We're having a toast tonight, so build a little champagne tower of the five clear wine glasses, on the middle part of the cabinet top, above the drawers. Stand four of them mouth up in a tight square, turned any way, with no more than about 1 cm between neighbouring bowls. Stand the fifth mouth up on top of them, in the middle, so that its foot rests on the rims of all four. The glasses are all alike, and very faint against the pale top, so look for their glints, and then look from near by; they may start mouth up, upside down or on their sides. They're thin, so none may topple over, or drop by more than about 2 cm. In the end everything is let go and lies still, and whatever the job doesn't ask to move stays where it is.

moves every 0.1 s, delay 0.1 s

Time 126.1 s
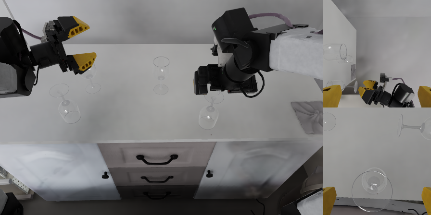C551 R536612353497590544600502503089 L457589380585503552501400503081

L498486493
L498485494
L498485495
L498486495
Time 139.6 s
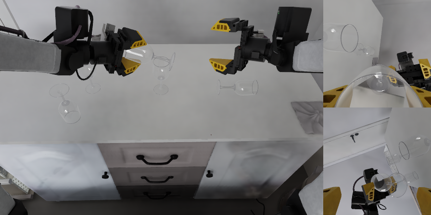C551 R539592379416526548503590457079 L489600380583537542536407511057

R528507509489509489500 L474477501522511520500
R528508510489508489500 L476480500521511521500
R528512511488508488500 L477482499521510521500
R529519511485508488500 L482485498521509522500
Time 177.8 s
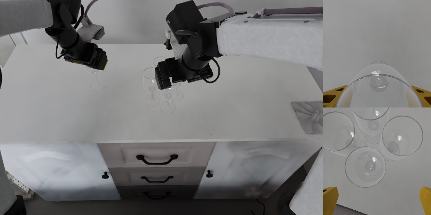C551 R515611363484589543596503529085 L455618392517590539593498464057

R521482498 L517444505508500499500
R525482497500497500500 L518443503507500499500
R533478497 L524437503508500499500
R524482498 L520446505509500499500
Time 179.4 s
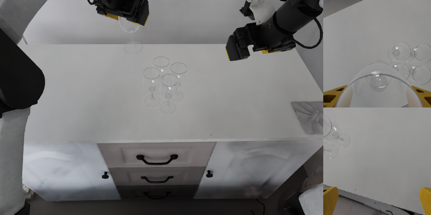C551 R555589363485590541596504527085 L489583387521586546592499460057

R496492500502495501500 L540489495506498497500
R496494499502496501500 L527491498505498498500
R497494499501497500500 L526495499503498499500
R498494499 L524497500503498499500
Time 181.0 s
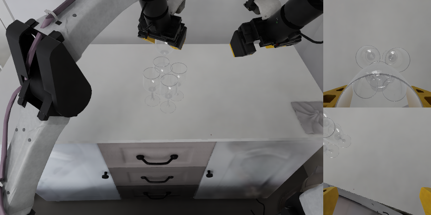C551 R554587363483589542595504531085 L508600385516590539592501460057

L498470497506500497500
L498471497506500497500
L498472497506500497500
L498473497506500497500
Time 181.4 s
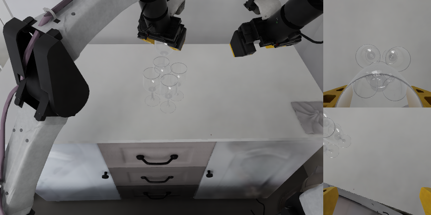C551 R554587363483589542595504531085 L508600385517590540592501460057

L498472497506500497500
L499475498505500498500
L500485499503500499500
L501496500
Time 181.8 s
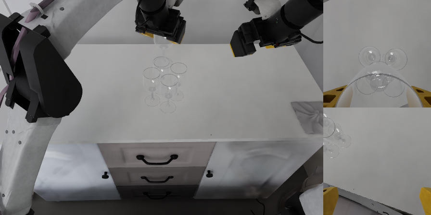C551 R554587363483589542595504531085 L508592384519587545592500460057

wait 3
L501504500
L502508499
L503513499
L502515497
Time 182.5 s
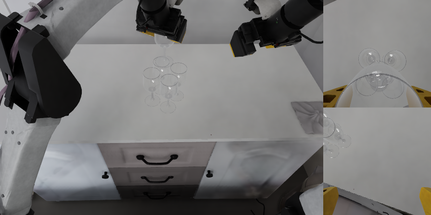C551 R554587363483589542595504531085 L509594384519587545592501460057

L501511497
L500509498
L500508499
L500507498
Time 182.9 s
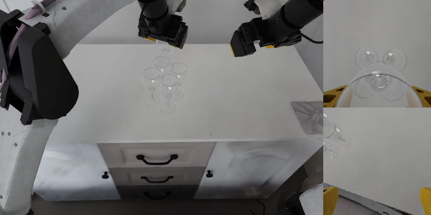C551 R554587363483589542595504531085 L509597384519587545592501460057

L499508498
L499508498
L499508499
L499508498
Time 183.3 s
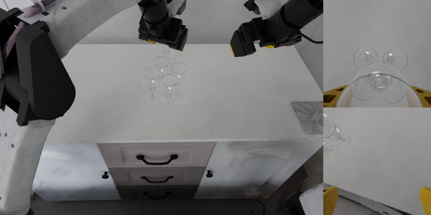C551 R554587363483589542595504531085 L509599384519587545592501460057

L499506499
L499504498
L499502499
L499502499
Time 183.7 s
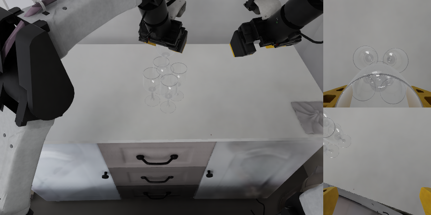C551 R554587363483589542595504531085 L509600384519588545592501460057

L499502499
L499502499
L499502499
hold
hold
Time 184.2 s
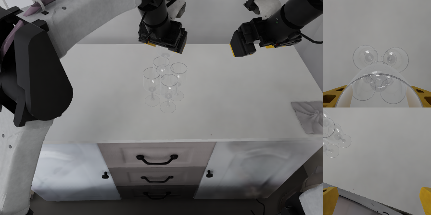C551 R554587363483589542595504531085 L509600384519588545592501460057

hold
L500501500500500500519
L500500500500500500519
L500501499499500500511
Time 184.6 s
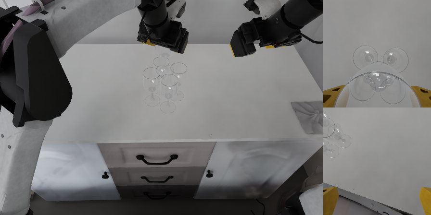C551 R554587363483589542595504531085 L509600384519587545592500460074

L500503500
L500503500
L500503500
L498490495499500500505
L496477490499500500505
L496462489501500499507
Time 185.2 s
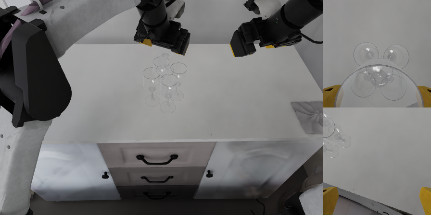C551 R554587363483589542595504531085 L507599381517589542592501461079

L498453490504501497505
L496454483504501497500
L493457477503501498500
L489455469503500498500
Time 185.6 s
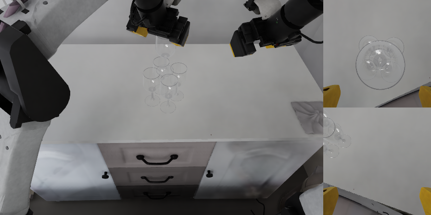C551 R554587363483589542595504531085 L505587375517589542592501460083

L487452466504500498500
L490466476503499498500
L494484489
L498502499
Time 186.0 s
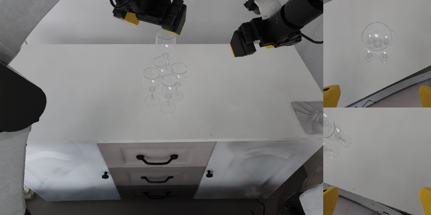C551 R554587363483589542595504531085 L502572366521586546592499460083

L500509501498500502500
L500509502
L500509502
L500509502
L500509502
L500508502
L500508502
L500506502
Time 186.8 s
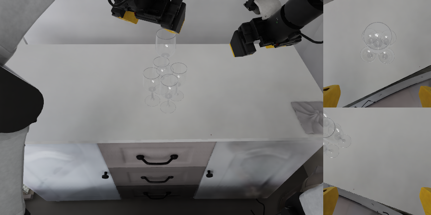C551 R554587363483589542595504531085 L502574366520587545592500460083

L500503501
hold
hold
hold
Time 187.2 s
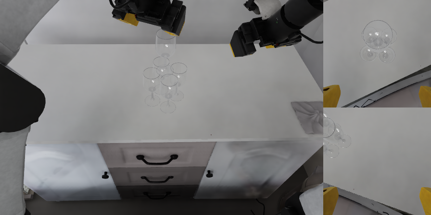C551 R554587363483589542595504531085 L502575366520587545592500460083

hold
hold
hold
hold
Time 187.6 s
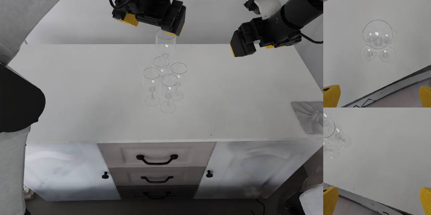C551 R554587363483589542595504531085 L502575366519587544592500460083

hold
hold
hold
hold
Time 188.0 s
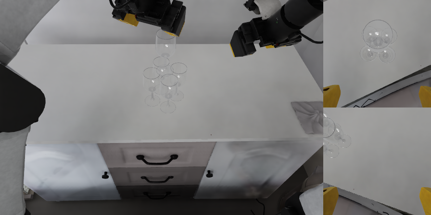C551 R554587363483589542595504531085 L502575366519587544592500460083

hold
hold
hold
hold
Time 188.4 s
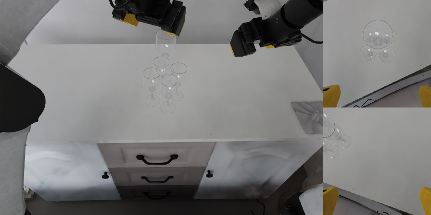C551 R554587363483589542595504531085 L502575366519587544592500460083

done
